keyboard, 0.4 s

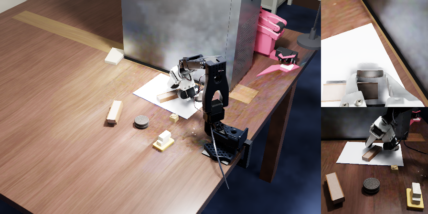R 56 798 1149, -11 83 54, 89 -16 43, 40. Camera 833, 0 62 79, 100 0 0

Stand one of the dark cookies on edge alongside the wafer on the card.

> a1 f3 w1 z13
